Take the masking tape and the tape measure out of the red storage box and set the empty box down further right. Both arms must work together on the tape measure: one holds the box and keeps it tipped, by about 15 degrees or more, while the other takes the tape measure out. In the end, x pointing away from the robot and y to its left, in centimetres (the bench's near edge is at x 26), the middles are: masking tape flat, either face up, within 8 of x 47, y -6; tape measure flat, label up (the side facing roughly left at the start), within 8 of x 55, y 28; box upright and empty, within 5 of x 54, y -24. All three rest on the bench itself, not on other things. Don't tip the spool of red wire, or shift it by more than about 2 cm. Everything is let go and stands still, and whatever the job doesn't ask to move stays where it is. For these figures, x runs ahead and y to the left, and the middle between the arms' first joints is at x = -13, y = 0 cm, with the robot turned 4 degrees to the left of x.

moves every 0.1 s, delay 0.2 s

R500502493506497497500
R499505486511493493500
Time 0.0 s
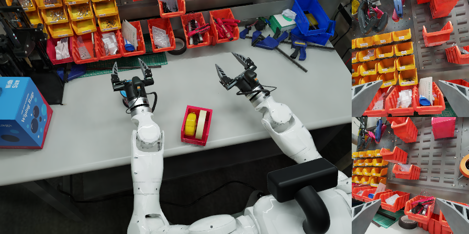C559 R545718447438475574578489561082e634752328 L453709436473478594594515530081e477742289

R500513479516490488491
R500514474520488486491
R500517473521487485490
R500517473521487485494
R501514474522488485491
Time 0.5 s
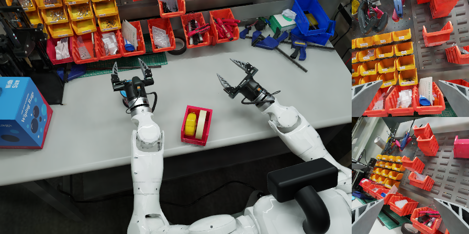C559 R544720436423468555563459566072e642749329 L453709436473478594594515530081e477742289

R501513474522488485494
R501513474522487485492
R501512475522487486494
R501511475522487486491
R500511474522487486494
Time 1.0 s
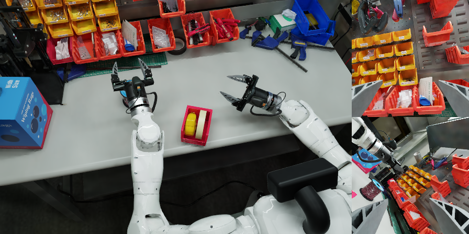C559 R543726421406474521533422553059e650743334 L453709436473478594594515530081e477742289

R500510474522487486492
R500510474522487486494
R501510474523487486492
R503517468525485482494e535415536
R507518471521487484495e521437523
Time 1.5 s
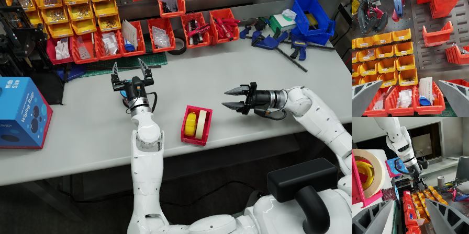C559 R542730408400493494506403523046e655732343 L453709436473478594594515530081e477742289

R509512480516490488500e512459512
R504505491507495494500
R500500497
hold
hold
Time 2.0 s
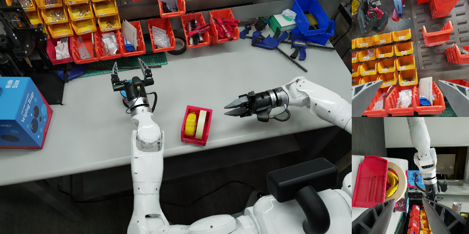C559 R543735399403514480486401497041e663711352 L453709436473478594594515530081e477742289

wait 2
R492503498
R483506496
R475508492
R471509490
R472508490
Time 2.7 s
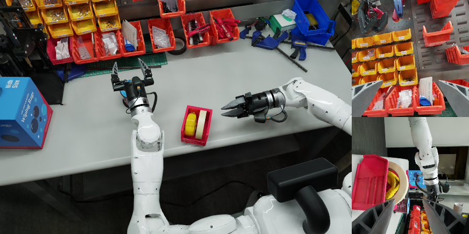C559 R538737398403514480486401497041e661711353 L453709436473478594594515530081e477742289

R475506492e489498509
R484503495e493494507
R488502496
R488501498
R487502497
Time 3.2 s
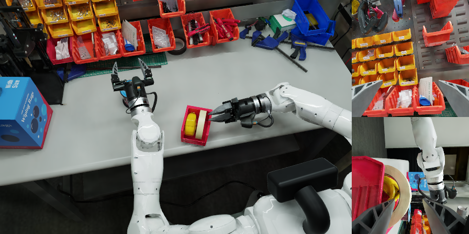C559 R528740395403514479486401497041e656712356 L453709436473478594594515530081e477742289

R489501498
R493501499
R494501499
R493502499e497494505
R492501498e496493505
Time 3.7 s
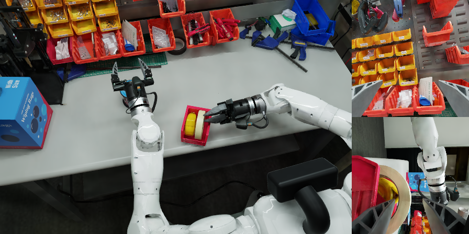C559 R524740394403514479486401497041e654713358 L453709436473478594594515530081e477742289

R493501499
R496500500500500500460
R498500500500500500460
R499500501500501500474
R499500501500501500479
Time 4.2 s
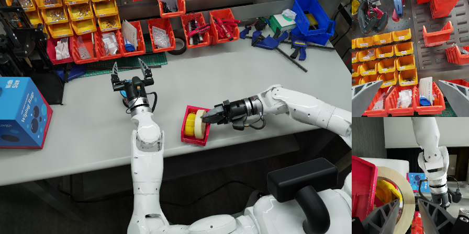C559 R521741393403514479486401497024e652711359 L453709436473478594594515530081e477742289

R499499500500500500479
R500499500500500501479
hold
hold
hold
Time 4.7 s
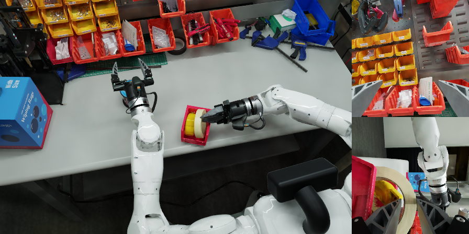C559 R521741393403514479487401497021e652711359 L453709436473478594594515530081e477742289

hold
R500488501
R500476501
R500457500
R500447499
R502451503499502499490
R504461506497504497490
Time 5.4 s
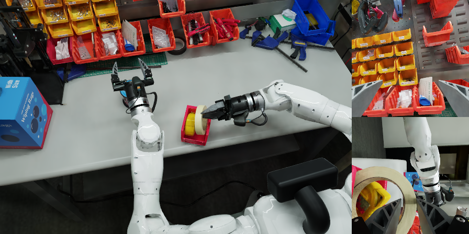C559 R521731393403514480486401499021e654707359 L453709436473478594594515530081e477742289

R510485515491509493490
R515505521486514491490
R519518524483517489490
R520519524482517489490
R519519524482517489490
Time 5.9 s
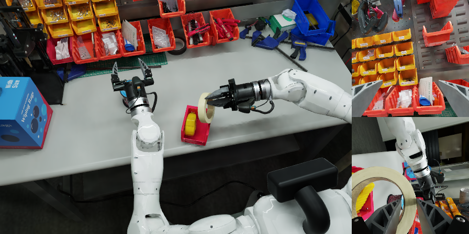C559 R526721401403522493477404519021e660698358 L453709436473478594594515530081e477742289

R519519525482517488490
R519519524482517488490
R518517526483517489490
R518518526483517489490
R518518527482517489490
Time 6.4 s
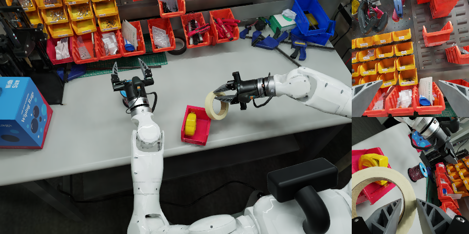C559 R537733416412546514471426561021e662694356 L453709436473478594594515530081e477742289

R518518527482517489490
R518518528483518489490
R517518528482518489490
R517518527482517489490
R517517528482518489490
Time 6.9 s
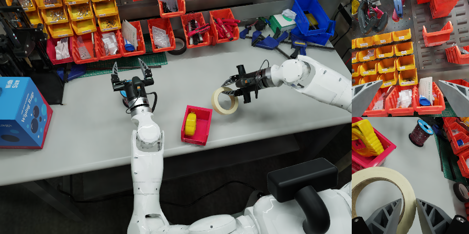C559 R547744430431569520484457589021e655691361 L453709436473478594594515530081e477742289

R517517528482518489490
R517518529482518489490
R518518530482518489490
R513519522488513492490
R508519516493509494490
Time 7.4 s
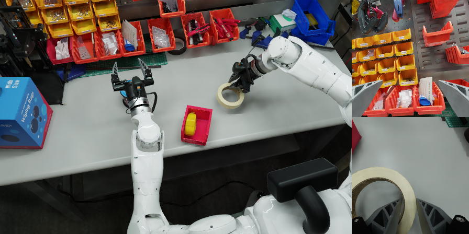C559 R557755443452587512509491599021e639689369 L453709436473478594594515530081e477742289

R505521507496504497490
R501523502
R501518500
R500513499
R499505500500500500518
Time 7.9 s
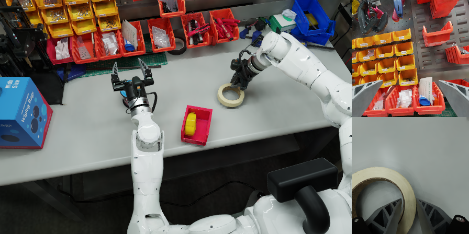C559 R559763447457590510516497599021e627690371 L453709436473478594594515530081e477742289

R500504500500500500518
R500504499500500499514
hold
hold
hold
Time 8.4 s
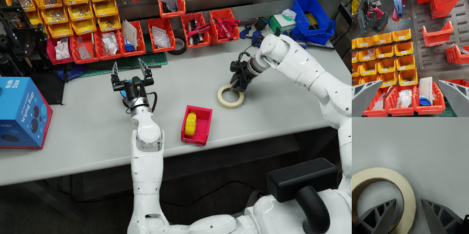C559 R559765447457590510517497599037e627691371 L453709436473478594594515530081e477742289

hold
R500488500
R500476500
R494466492501501504500
R489465482501501507500
R478472463502501512500
R470479450503501516500
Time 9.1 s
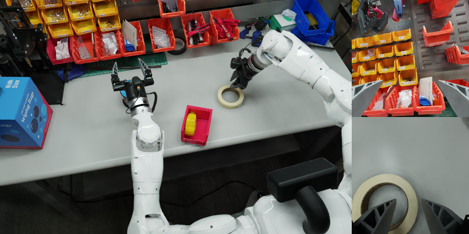C559 R557757444455589510518497598037e632689370 L453709436473478594594515530081e477742289

R468486439501500517500
R469487439501500517500
R470487443502500516500
R473489446501501515500
R480492460500500510500
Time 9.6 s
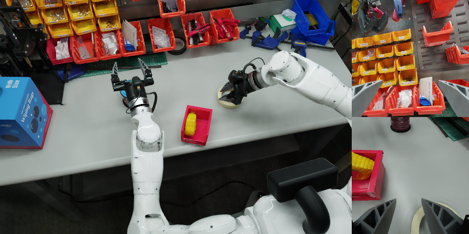C559 R542747420433573516521498598037e652698362 L453709436473478594594515530081e477742289

R488496473500500506500e510502492
R495497490501500504500e507496496
R501500496
R502500501
hold
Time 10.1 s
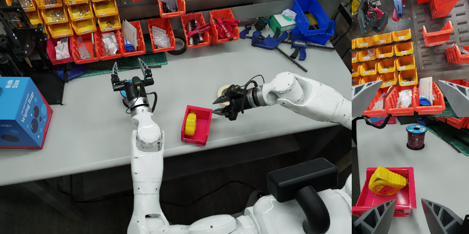C559 R534744406424563517522500598037e659703357 L453709436473478594594515530081e477742289

hold
R494505503
R488511505
R483516506
R481518506
R481518505
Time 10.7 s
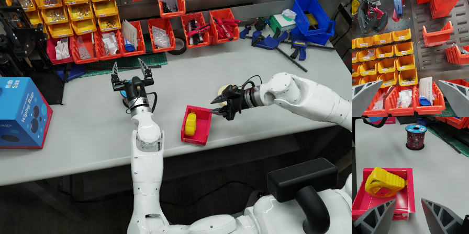C559 R531746407424562517522499598037e657704359 L453709436473478594594515530081e477742289

R482517504
R486514503499500499492e486501507 L502501498499501499500
R489511502499500499492e489499506 L504502497
R494505502500501500480 L509504492497503497500
R498502501500501500484 L513507489494505496500
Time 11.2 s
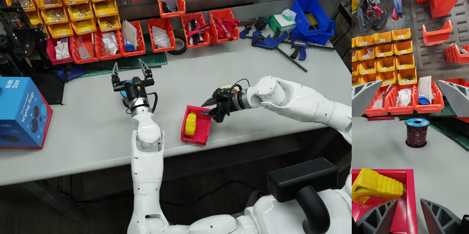C559 R523753409424563517522500598032e649707362 L454709436474479594595514529081e477742288

R499501500499500500484 L519508483492507495500
R499501499499500500492 L523511480491508493500
R500501500500500500490 L526512478491509492500
R500501501500500500494 L526512477491509492500
L516506485494506496500
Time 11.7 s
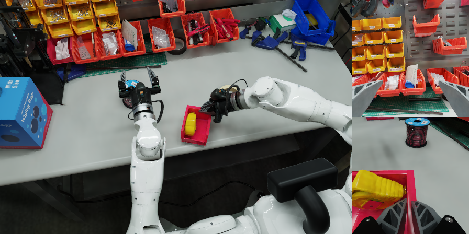C559 R522754409424563517522500598004e648707363 L462715429483494598598507517081e475742280

L517506485494506496500
L523511481491508493500
Re501494501 L517507485494506496500
R500495500501500500498e501492502 L515506485494505496500
R501490500502500499498 L522512481491508493500
